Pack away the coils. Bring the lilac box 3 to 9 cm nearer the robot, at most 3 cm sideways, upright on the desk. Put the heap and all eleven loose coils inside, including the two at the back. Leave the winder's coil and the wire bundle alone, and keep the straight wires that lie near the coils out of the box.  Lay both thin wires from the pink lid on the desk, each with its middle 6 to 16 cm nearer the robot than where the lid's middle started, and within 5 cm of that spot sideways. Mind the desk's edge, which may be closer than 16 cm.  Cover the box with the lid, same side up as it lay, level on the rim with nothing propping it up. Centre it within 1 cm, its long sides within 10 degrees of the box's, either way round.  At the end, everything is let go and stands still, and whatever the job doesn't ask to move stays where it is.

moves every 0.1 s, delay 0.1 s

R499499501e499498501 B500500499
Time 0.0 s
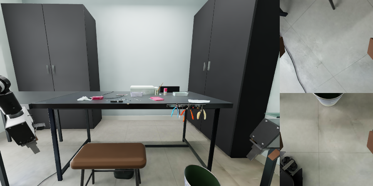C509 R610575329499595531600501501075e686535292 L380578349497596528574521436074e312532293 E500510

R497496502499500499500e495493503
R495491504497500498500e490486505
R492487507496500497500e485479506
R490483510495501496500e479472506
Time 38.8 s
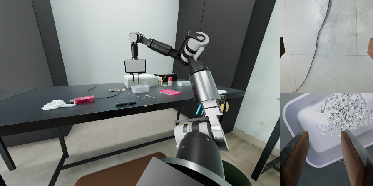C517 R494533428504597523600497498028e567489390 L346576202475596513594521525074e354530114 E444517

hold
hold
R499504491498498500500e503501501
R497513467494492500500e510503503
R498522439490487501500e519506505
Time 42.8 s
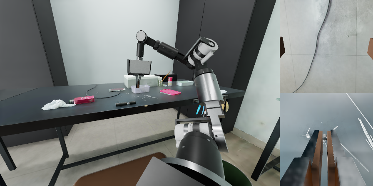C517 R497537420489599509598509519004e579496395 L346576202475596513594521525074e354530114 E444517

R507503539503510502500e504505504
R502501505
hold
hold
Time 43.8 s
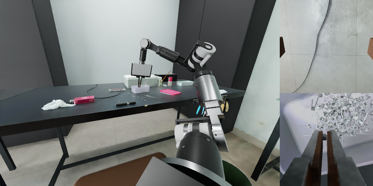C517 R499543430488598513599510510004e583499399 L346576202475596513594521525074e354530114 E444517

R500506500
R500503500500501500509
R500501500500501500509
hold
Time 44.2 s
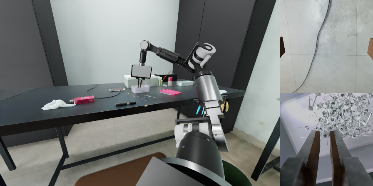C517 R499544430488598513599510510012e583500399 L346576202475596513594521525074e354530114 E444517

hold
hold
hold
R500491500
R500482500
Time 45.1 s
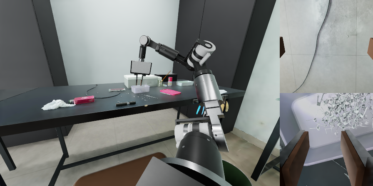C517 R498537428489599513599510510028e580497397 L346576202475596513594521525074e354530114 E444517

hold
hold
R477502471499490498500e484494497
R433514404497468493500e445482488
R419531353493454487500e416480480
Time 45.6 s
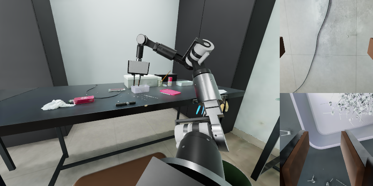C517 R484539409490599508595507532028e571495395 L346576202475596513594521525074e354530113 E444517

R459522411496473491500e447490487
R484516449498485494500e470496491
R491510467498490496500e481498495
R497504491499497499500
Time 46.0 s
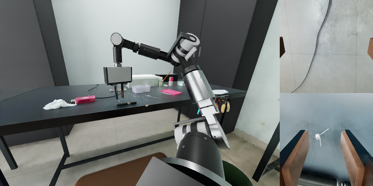C517 R471547378500600501580499560028e553490391 L346576202475596513594521525074e354530114 E444517

hold
hold
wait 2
R500506500
R500512500
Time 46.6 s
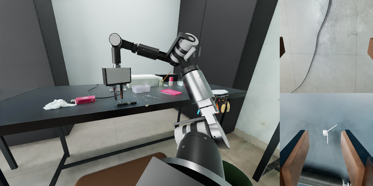C517 R471548378500600500580500560028e552491391 L346576202475596513594521525074e354530114 E444517

R500508500
R500504500
R500504500
R500503500500500500478
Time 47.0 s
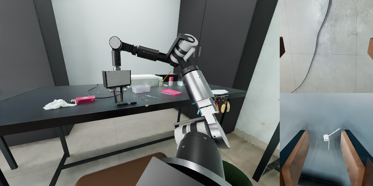C517 R471551378500600500580500560028e552491392 L346576202475596513594521525074e354530114 E444517

R500501500500500500478
R500500500500500500494
hold
hold
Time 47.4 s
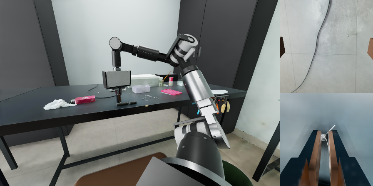C517 R471551378500600500580500560006e552491391 L346576202475596513594521525074e354530114 E444517

hold
R500493500500500500505
R500486500
R505469510
R511455520
R505473512
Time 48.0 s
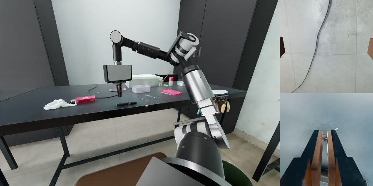C517 R474538382501600500580500560004e552490390 L346576202475596513594521525074e354530114 E444517

R499495502
hold
hold
R508498529501503501500e511503506
R532497594504509504500e535513520
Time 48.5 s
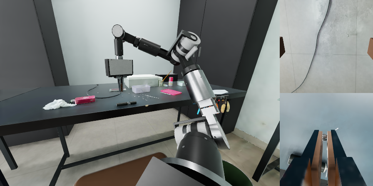C517 R475537388499600501581500559004e556491391 L346576202475596513594521525074e354530114 E444517

R559502633505513504500e551521528
R560507606502512502500e542520522
R528505541500505501500e518509509
R505501506
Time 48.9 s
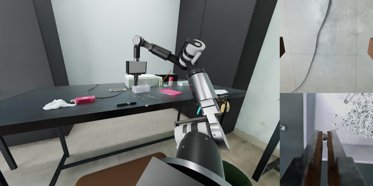C517 R496538428496600506589501546004e569496398 L346576203475596513594521525074e354530114 E444517

hold
hold
hold
R500506500
R500512500
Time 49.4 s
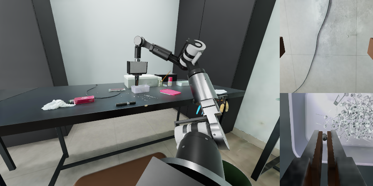C517 R495539428496600506588501547004e570497399 L346576202475596513594521525074e354530114 E444517

R500514500
R500514500
R500509500
R501503500500501499514
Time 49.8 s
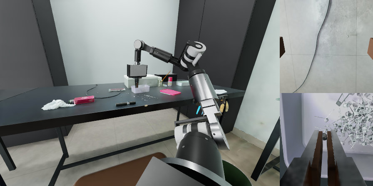C517 R495544428496600506588501547004e572498400 L346576202475596513594521525074e354530114 E444517

R500501500500501500509
hold
hold
hold
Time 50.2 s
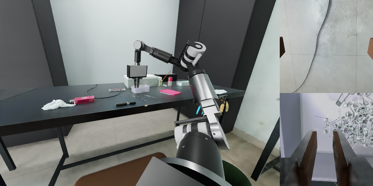C517 R495544428496600506589501546014e572498400 L346576202475596513594521525074e354530114 E444517

hold
hold
R500491500
R500482500
R494475493500499500515
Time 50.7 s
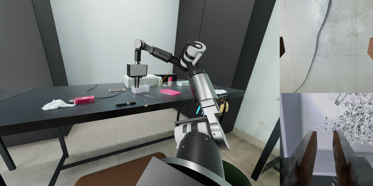C517 R495541428496600506589501546014e570497399 L346576202475596513594521525074e354530114 E444517

R488471487500499500515
R491483492
R497496498
hold
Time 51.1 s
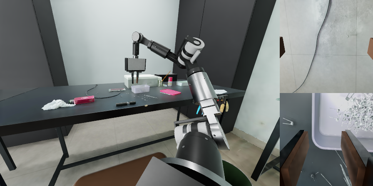C517 R492533425496600506588501547028e565494396 L346576202475596513594521525074e354530114 E444517

hold
R492504494500495499500e495499499
R474513478500482498500e483499499
R457524459499470497500e472500499
R453531449498465496500e466500498
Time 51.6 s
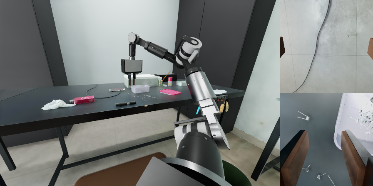C517 R481538415497600504573499568028e559494396 L346576202475596513594521525074e354530114 E444517

R460531449497467496500e468501497
R476521465497479498500e479502498
R491508486499492499500e492501500
R499501498
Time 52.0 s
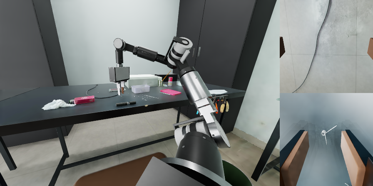C517 R469547400500600500547500588028e550494395 L346576202475596513594521525074e354530114 E444517

hold
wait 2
R501503500500495500500
R501504500500490500500
R501505501500489500500
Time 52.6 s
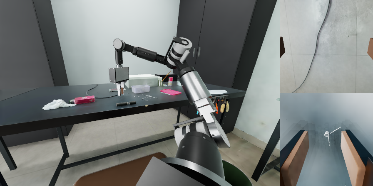C517 R470548400500600501540499592028e550495396 L346576202475596513594521525074e354530114 E444517

R501505501500489500500
R501505500500494500500
R500505500
R500505500
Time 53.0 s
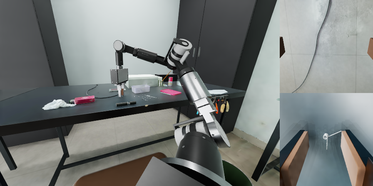C517 R470550401500600501531499595028e551496397 L346576202475596513594521525074e354530114 E444517

R500505500
R500502500500500500477
R500501500500500500477
R500500500500500500494
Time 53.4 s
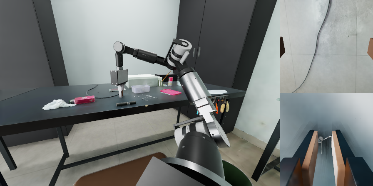C517 R470551400500600501531500595005e551496397 L346576202475596513594521525074e354530114 E444517

hold
hold
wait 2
R500493500
R500486500
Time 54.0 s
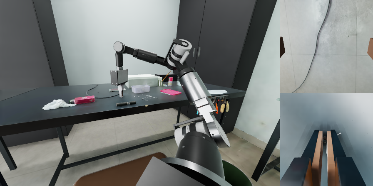C517 R470550401500600501531499595004e551496397 L346576202475596513594521525074e354530114 E444517

R508470508
R516456517
R508473511
R500494501
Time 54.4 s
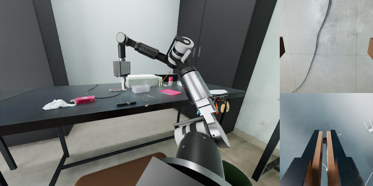C517 R474537405500600501531500595004e551494394 L346576202475596513594521525074e354530114 E444517

hold
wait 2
R517498519504508502500e522499502
R557497559513523508500e571502506
R585501579518531513500e604513508
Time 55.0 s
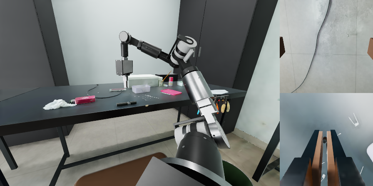C517 R484537417495599511547492588004e562494395 L346576201475596513594521526074e354530114 E444517

R571506558512523511500e583519505
R531503522504509505500e535510501
R506501504
hold
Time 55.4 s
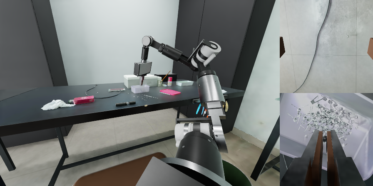C517 R503538432490597524564489576004e586498396 L346576202475596513594521525074e354530114 E444517

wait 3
R500506500
R500512500
R500513500
R500512500
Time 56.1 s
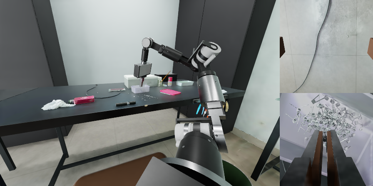C517 R503542432489597524565489575004e587499397 L346576202475596513594521525074e354530114 E444517

R501509500
R501504500500500500509
R500501500500500500509
hold
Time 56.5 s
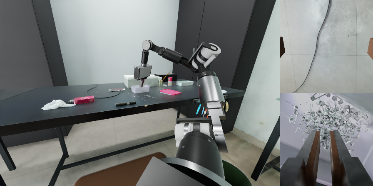C517 R503544432490597524565488576012e588500398 L346576202475596513594521525074e354530114 E444517

hold
hold
hold
R500491500
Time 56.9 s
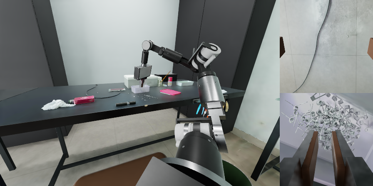C517 R503544432490597524565488576012e587500397 L346576202475596513594521525074e354530114 E444517

R500482500
R500479493500499500517
R501479487500499500517
R500488492
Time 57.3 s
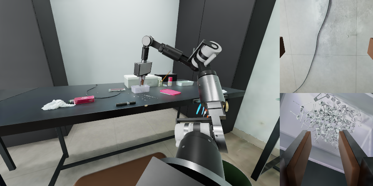C517 R503536429490597523564489576028e586498396 L346576202475596513594521525074e354530114 E444517

R499497498
hold
hold
R498504487498498499500e500500500
R496514452493491497500e502501500
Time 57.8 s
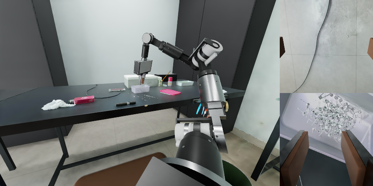C517 R503536426490597522563489577028e586497395 L346576202475596513594521525074e354530114 E444517

R500523418488485495500e504502500
R511526406487483492500e505502501
R520523417490485491500e503502501
R518515446494490493500e503502500
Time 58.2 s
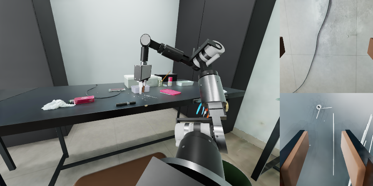C517 R506546389498600503543499590028e587497395 L346576202475596513594521525074e354530114 E444517

R508505482498496498500e501501500
R501501498
hold
hold
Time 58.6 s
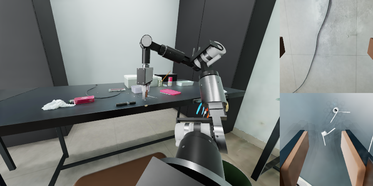C517 R508547384499600501539500592028e587498395 L346576202475596513594521525074e354530114 E444517

hold
R500502499500495500500
R500504499500490500500
R500505500500489499500
R500505499500489499500
R500505499500494500500
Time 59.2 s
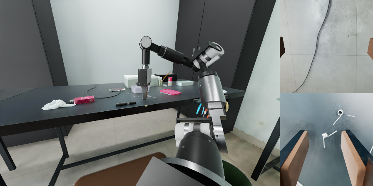C517 R508549383500600501524499597028e587499396 L346576202475596513594521525074e354530114 E444517

R500505500
R500504500
R500504500
R501503500499500500477
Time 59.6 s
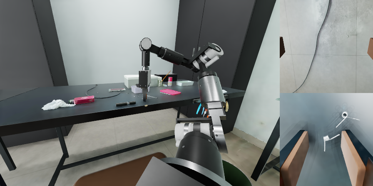C517 R508551383500600501523499597028e587500397 L346576202475596513594521525074e354530114 E444517

R501501500499500500477
R500500500500500500494
R500500500500500500494
R500500500500500500494
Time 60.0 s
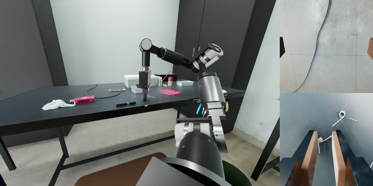C517 R509551383500600500523500597012e587500397 L346576202475596513594521525074e354530114 E444517

R500493500
R500486500
R498470512
R496455523
R496473514
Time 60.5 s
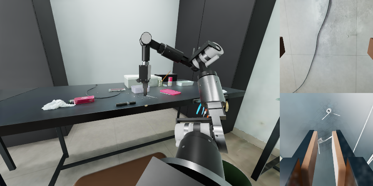C517 R508538389500600500523500597012e585498396 L346576202475596513594521525074e354530114 E444517

R498495502
hold
hold
R494500511501501502490e500501501
R480501541502501507490e499504504
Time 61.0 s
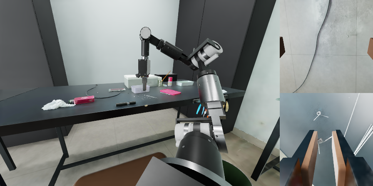C517 R507537391498600501523499597012e583497396 L346576202475596513594521525074e354530114 E444517

R471502574505502512490e499507508
R476502594509504512490e499508510
R488503591510503508490e498507509
R497503561507502504490e498505506
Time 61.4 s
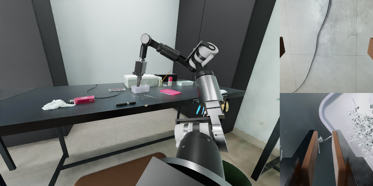C517 R497538428482598513527492596012e583499398 L346576202475596513594521525074e354530114 E444517

R500501523502501501490e499502502
R501500503
hold
hold
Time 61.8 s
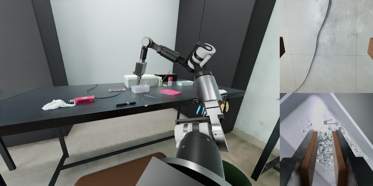C517 R497538434482597515528490596012e583501400 L346576202475596513594521525074e354530114 E444517

hold
R500506500
R500512500
R500514500
R500514500
R500509500
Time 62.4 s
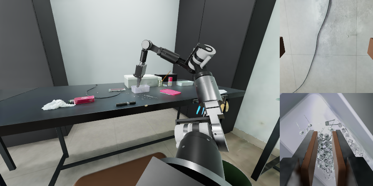C517 R497543434482597515527490596012e584502401 L346576202475596513594521525074e354530114 E444517

R500503500500501500514
R500501500500501500509
hold
hold
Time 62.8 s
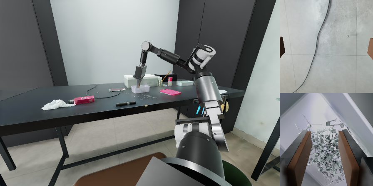C517 R497544434482597515528490595022e585502401 L346576202475596513594521525074e354530114 E444517

hold
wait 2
R500491500
R500482500
R496472497501499500507
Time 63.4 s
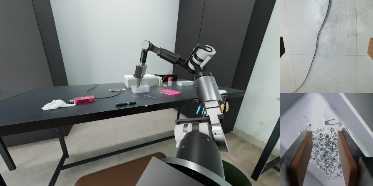C517 R497541434482597515529490595022e583501400 L346576202475596513594521525074e354530114 E444517

R493465494501499500507
R492464493
R492463493
R491464493
